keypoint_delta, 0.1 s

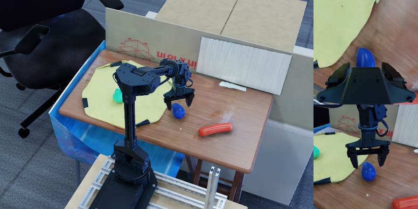R 71 989 933, 0 100 2, 97 -1 24, 56. Camera 1040, 0 73 69, 100 0 0

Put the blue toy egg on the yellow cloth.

R501514503495499493495503493
